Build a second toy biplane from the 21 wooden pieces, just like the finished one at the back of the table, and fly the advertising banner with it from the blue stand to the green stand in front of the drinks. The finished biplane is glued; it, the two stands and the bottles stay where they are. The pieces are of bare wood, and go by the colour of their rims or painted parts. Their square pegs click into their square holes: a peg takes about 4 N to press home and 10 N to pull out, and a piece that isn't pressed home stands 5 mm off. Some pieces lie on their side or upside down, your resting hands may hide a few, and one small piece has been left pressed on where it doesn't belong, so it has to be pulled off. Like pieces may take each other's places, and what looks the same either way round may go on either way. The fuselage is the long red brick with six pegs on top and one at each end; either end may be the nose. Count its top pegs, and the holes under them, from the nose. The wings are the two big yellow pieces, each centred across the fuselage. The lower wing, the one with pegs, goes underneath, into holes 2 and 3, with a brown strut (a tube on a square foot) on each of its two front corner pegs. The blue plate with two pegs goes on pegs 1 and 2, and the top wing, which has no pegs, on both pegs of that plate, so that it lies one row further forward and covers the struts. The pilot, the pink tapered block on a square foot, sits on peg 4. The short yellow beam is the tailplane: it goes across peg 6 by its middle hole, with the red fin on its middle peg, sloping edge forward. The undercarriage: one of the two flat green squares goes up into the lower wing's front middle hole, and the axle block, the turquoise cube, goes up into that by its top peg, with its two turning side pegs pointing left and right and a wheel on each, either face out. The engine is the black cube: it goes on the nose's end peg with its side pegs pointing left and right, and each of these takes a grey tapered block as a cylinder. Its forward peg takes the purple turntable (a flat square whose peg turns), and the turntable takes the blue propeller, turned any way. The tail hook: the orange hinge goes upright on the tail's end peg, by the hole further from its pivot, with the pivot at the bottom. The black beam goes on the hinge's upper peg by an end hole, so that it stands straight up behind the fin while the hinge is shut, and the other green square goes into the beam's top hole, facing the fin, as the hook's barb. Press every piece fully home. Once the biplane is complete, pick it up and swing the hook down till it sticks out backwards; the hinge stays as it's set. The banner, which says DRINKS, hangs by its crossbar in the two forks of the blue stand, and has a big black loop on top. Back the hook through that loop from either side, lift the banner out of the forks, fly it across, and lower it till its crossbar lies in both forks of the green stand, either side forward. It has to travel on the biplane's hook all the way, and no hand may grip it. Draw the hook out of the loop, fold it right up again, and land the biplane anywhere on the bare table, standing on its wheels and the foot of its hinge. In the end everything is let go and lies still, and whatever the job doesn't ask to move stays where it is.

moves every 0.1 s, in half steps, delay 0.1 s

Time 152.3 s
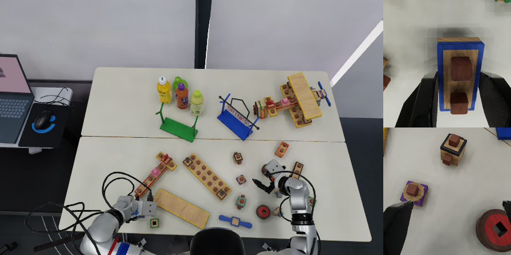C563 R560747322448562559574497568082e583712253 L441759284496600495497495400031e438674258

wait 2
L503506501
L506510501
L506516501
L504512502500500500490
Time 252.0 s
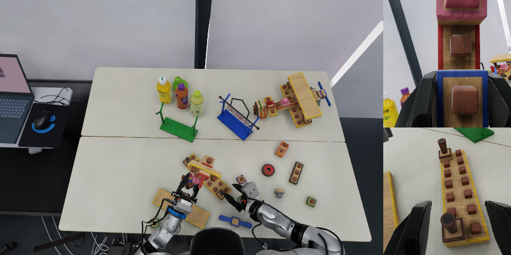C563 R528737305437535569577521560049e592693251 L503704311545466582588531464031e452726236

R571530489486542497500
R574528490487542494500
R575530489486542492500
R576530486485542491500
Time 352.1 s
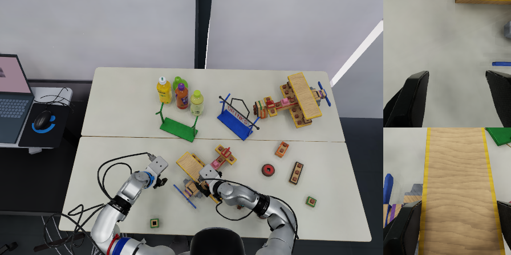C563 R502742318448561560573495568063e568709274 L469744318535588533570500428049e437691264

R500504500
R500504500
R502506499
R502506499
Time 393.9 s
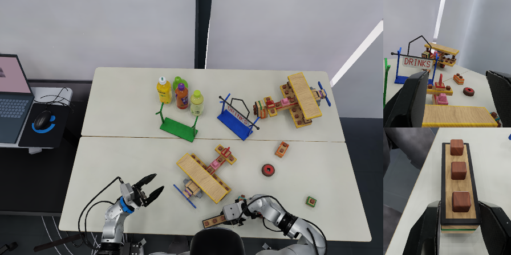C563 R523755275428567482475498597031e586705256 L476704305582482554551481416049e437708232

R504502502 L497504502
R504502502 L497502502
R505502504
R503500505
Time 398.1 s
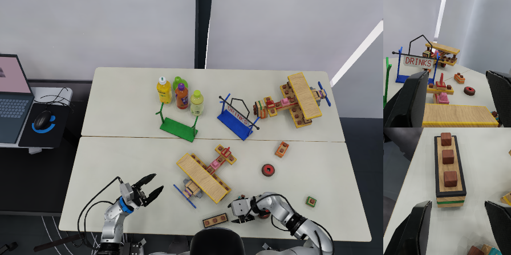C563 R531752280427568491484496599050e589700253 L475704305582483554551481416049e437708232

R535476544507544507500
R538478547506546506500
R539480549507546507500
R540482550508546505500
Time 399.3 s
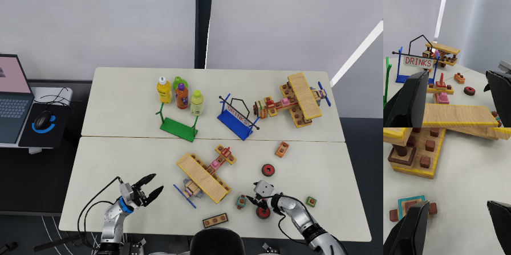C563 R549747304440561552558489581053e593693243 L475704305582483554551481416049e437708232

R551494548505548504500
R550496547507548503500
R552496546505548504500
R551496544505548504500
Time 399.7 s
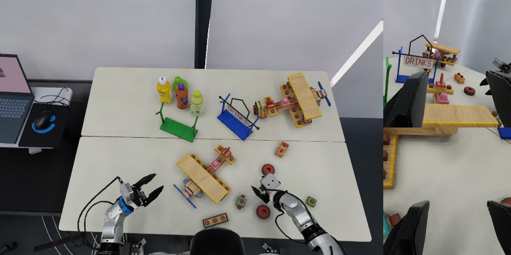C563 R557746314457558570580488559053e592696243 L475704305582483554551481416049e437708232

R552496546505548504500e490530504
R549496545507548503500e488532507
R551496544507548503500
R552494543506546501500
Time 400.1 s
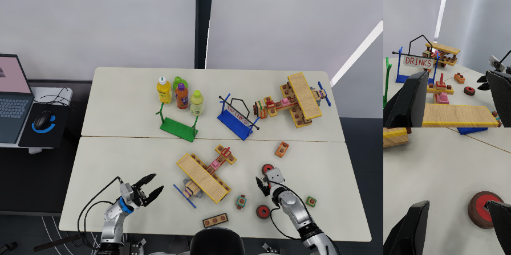C563 R565747322477555580593489535053e591701244 L475704305582483554551481416049e437708232

R551496541506546501500
R550498539506548501500
R548500536505548504500
R547500534505548504500
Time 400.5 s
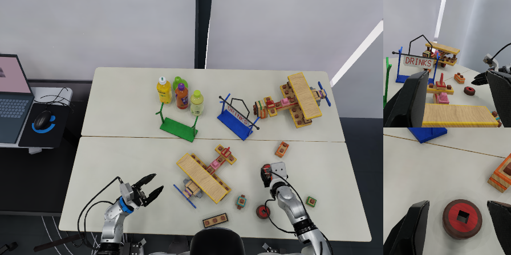C563 R572747331498552585599490508053e588706248 L475704305582483554551481416049e437708232

R546500533506546501500
R546502533506548501500
R542504530506548501500
R541504529507546503500
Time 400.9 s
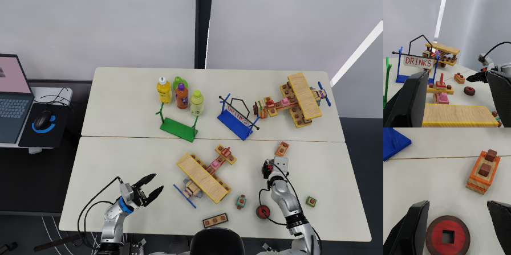C563 R579748337521550584598492481053e583711253 L475704305582483554551481416049e437708232

R532498518504530500500
R530498514504528500500
R527498516504528500500
R523498519504530500500
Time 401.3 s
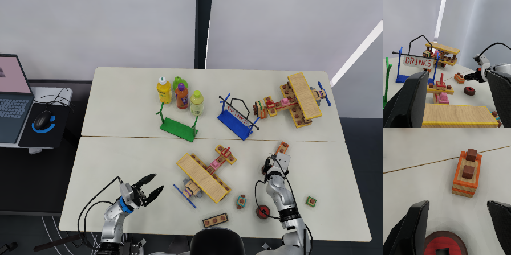C563 R583749341536550579592495462053e579714257 L475704305582483554551481416049e437708232

R523498514505526497500
R521500511505520497500
R519502512503518498500
R517500513503518498500
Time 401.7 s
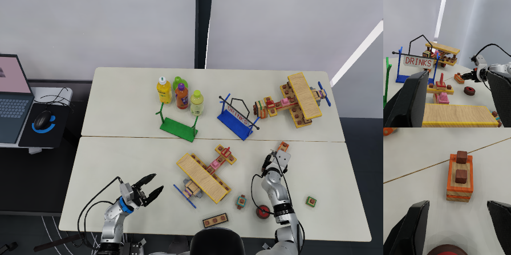C563 R587751343546549574586496449053e575716261 L475704305582483554551481416049e437708232

R515500512503516498500
R511496507503510498500
R508492505
R503490505
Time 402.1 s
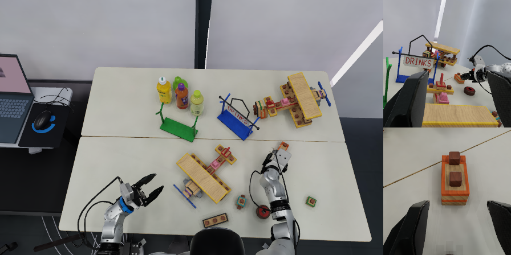C563 R589752344552549570581496442053e572716264 L475704305582483554551481416049e437708232

R501490506
R501490506
R499492506
R499494503
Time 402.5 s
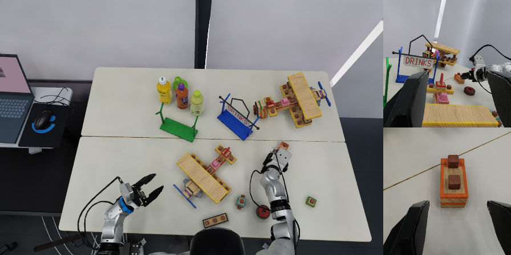C563 R589751345553548570581496441053e572716264 L475704305582483554551481416049e437708232

hold
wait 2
R505512509
R511524517
R516532518
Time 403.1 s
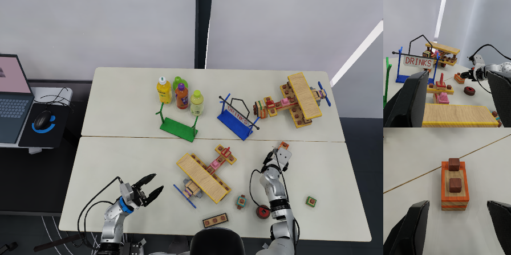C563 R590751346553547571581497441053e572716265 L475704305582483554551481416049e437708232

R513534513
R512530509
R508520505
R507516503
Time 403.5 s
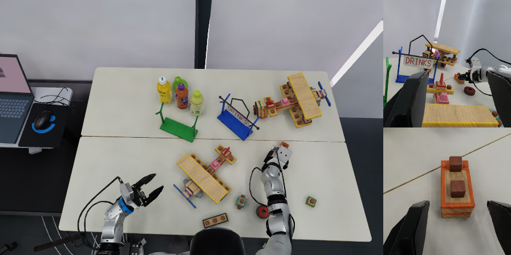C563 R592756349554547570580497441053e568714269 L475704305582483554551481416049e437708232

R504514507
R503516508
R504518507
R506520506
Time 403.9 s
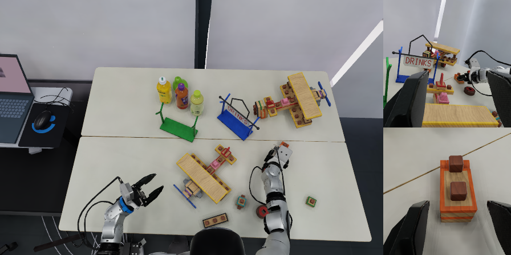C563 R593757350554547570580497441053e567713272 L475704305582483554551481416049e437708232

R504516502
R503510498498498497463
R501506497499498498463
R497504499499498498476
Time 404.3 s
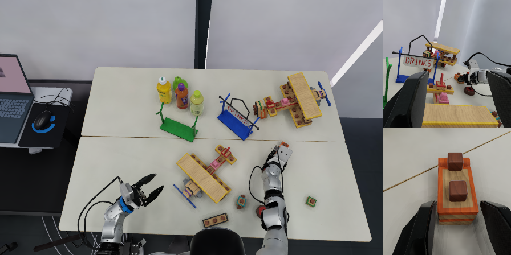C563 R594759351554547570580497440036e564712274 L475704305582483554551481416049e437708232

R499504498499498498486
R499504498499498498486
R497504499499498498486
R499504498
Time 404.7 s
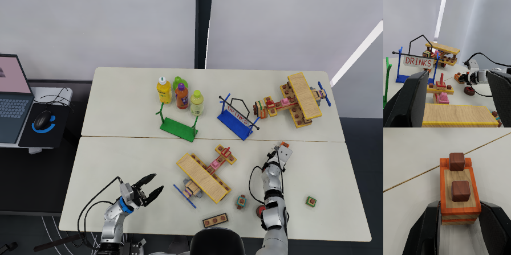C563 R594759351554546571581497441031e564712274 L475704305582483554551481416049e437708232

R499504498
R499504498
R499504498
hold
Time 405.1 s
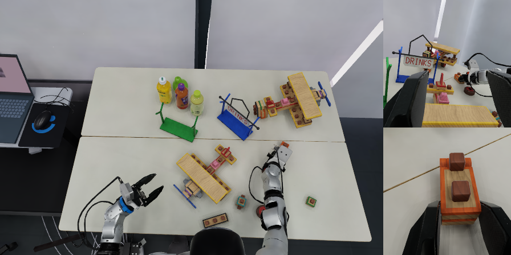C563 R594759351554546571581497441031e564712274 L475704305582483554551481416049e437708232

R499504498
R499504498
hold
R495484496
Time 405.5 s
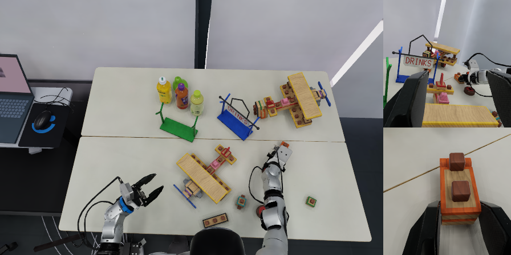C563 R594759351554546571581496441031e564712274 L475704305582483554551481416049e437708232

R490464492
R472434489
R459408495
R436396492509488504490
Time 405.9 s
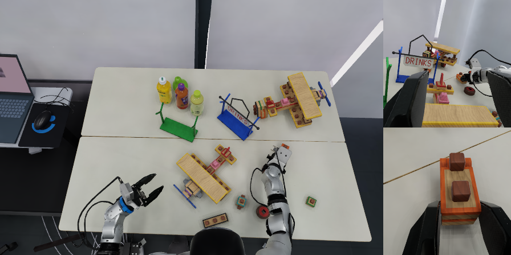C563 R592755348554548569581492442031e569714268 L475704305582483554551481416049e437708232

R427402481507478503490
R424416476507466503490
R423426477508460505490
R449448487506472506490
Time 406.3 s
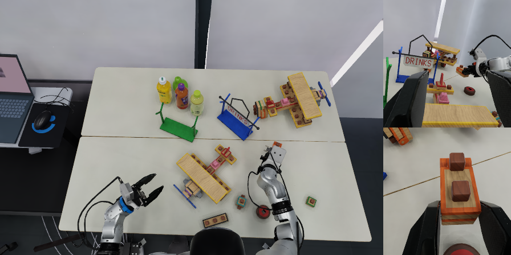C563 R579742344543548576589493455031e575714262 L475704305582483554551481416049e437708232

R451454486506472506490
R448458480505468504490
R437456473507458503490
R431458472506456506490
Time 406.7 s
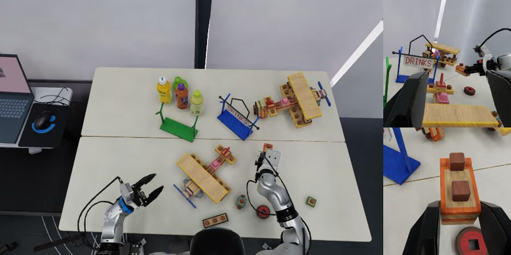C563 R569737339527549583596493473031e579713258 L475704305582483554551481416049e437708232

R430460470506456506490
R430464470506456506490
R429468469505454504490
R430470466505454504490
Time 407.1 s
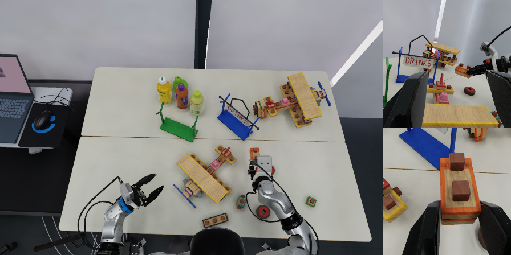C563 R555734333502549587600494501031e583711255 L475704305582483554551481416049e437708232

R429474464505454504490
R426478464503454505490
R427482463505456504490
R428484460504456502490
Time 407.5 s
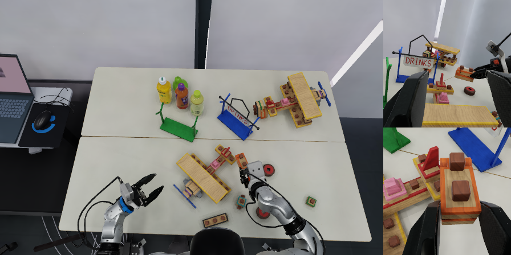C563 R542732325477549584596496529031e585708253 L475704305582483554551481416049e437708232

R428484460504456502490
R429488461504456502490
R426490461506456501490
R428494460506456501490
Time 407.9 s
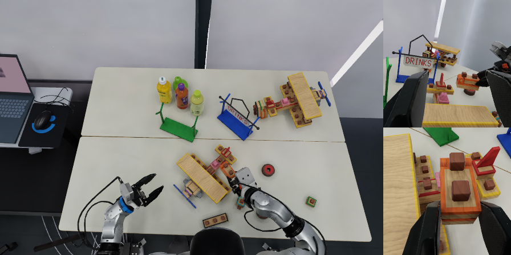C563 R528731316454549574584498554031e586707254 L475704305582483554551481416049e437708232

R453492473504470502490
R453496473504472502490
R444498466504468502490
R451496474504474502490
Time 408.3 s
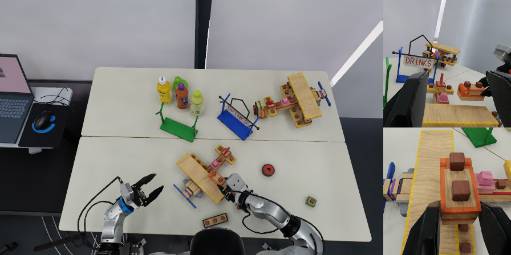C563 R519732310441549564573498569031e585707255 L475704305582483554551481416049e437708232

R451500469504472502490
R444504466504470502490
R447502467505472504490
R446506465503474505490
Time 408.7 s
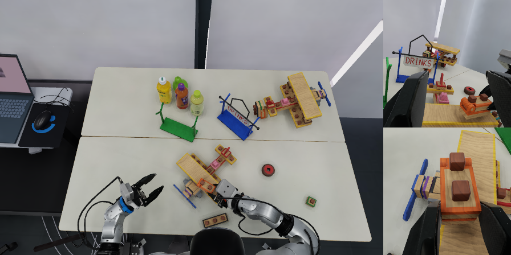C563 R508734301429549550556498583031e582709259 L475704305582483554551481416049e437708232

R442510463502476503490
R434512458503474505490
R440522460504484502490
R443530460503492501490
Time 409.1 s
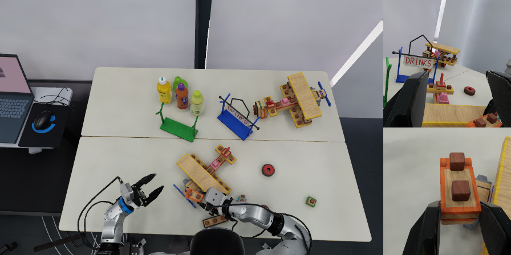C563 R499737294422548539544498590031e578712261 L475704305582483554551481416049e437708232

R441530461
R464522475
R470530478
R472534477
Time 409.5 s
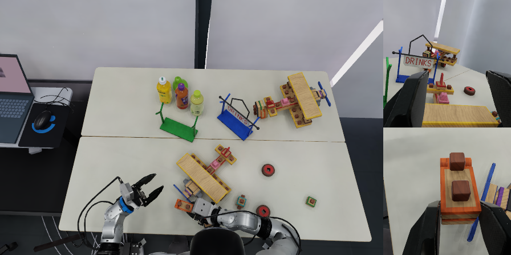C563 R490743286420549535539498592031e571718261 L475704305582483554552481416049e437708232

R468536475501502506490
R472528482503502505490
R479514489503502505490
R484510493503502505490
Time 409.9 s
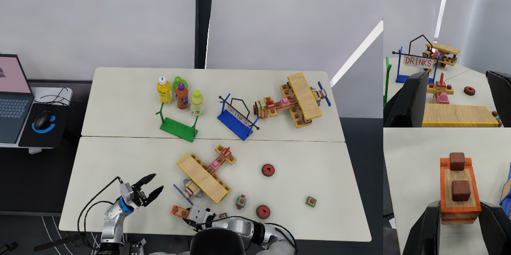C563 R486751282421550536540497592031e568722258 L475704305582483554552481416049e437708232

R491510496501502506490
R492510498501502506490
R490508499500502507490
R490506499500500507490
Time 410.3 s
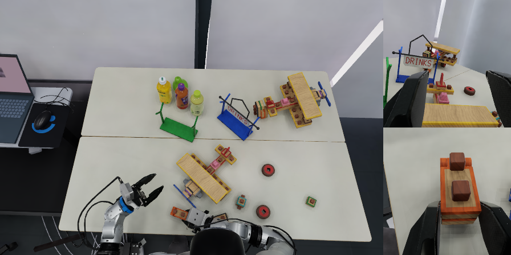C563 R485754281422550537540496591031e567723257 L475704305582483554552481416049e437708232

R489504497500500507490
R492504498501502506490
R492502498501502506490
R492494498501502506490
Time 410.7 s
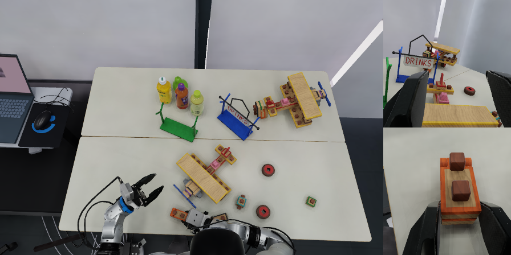C563 R484758281422550537540496591031e567723256 L475704305582483554552481416049e437708232

R493490500500500507490
R493488500500500507490
R494488501500500507490
R494488501501502506490
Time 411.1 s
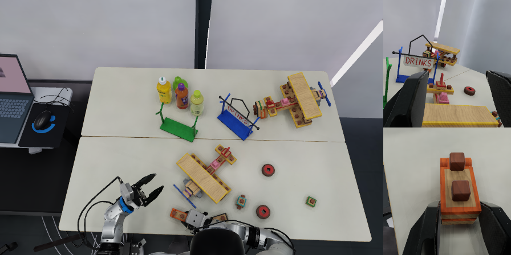C563 R484758280421550537540496592031e567723256 L475704305582483554552481416049e437708232

R494488501501502506490
R494490501
R496490500
R497492502
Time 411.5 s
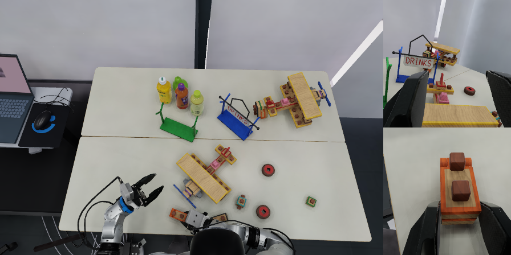C563 R483758280420548537540497591031e567724255 L475704305582483554552481416049e437708232

R499496503
hold
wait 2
R500508500
R502514499
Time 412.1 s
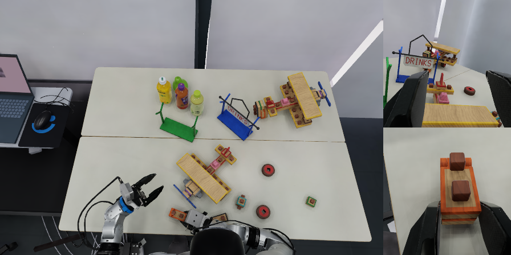C563 R483757280420547537541497591031e566724255 L475704305582483554552481416049e437708232

R502514499499498498490
R500514496
R501514497
R499510498
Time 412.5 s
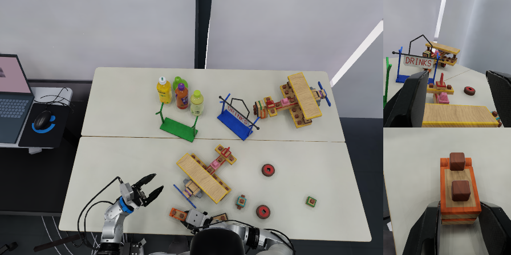C563 R483758281420548537541497591031e566724255 L475704305582483554552481416049e437708232

R499506498
R501504497
R501504497
R501504497
R501504497
R501504497
R501504497
R501504497
R501504497
R501504497
R501504497
R502504499
R502504499
R502504499
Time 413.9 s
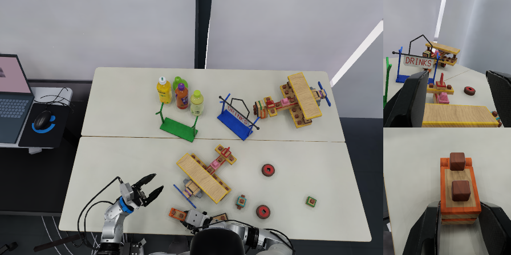C563 R483759281420547537540497591031e566724255 L475704305582483554552481416049e437708232

R502504499
R502502499
R502502499500500500519
R502502499500500500519
R500498500501500502514
R497488507
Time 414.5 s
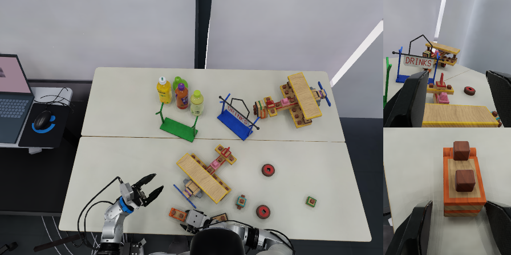C563 R484761280421549536540497592048e566724255 L475704305582483554552481416049e437708232

R498490504
R498492504
R498494504
R506488501
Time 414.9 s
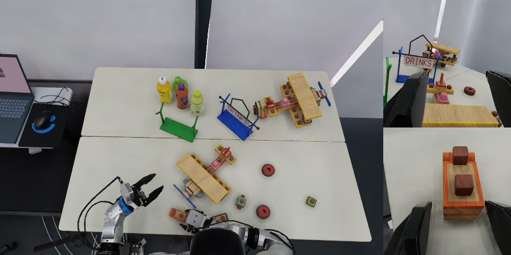C563 R483760280420548536540497592049e567724255 L475704305582483554552481416049e437708232

R511482498
R519470493
R526464489
R540446489
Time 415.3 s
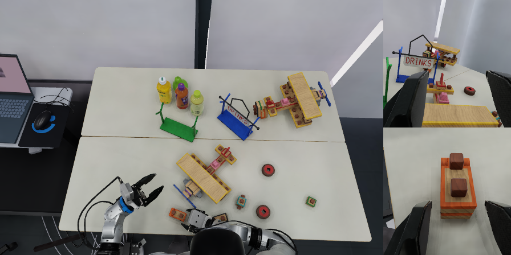C563 R486756280420547537539495592049e569722255 L475704305582483554552481416049e437708232

R551438492
R573430500493502493505
R585426504490502487505
R586446517487506482500
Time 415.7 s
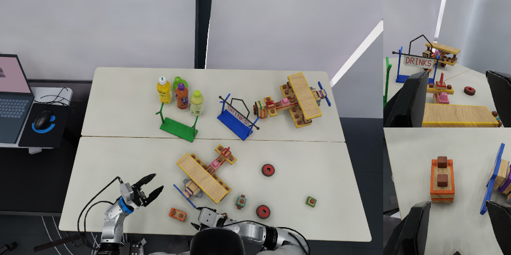C563 R495747280421548537540495592051e577717254 L475704305582483554552481416049e437708232

R575464526486510481500
R570480534485512479500
R582472527479510473500
R594460519474510469500
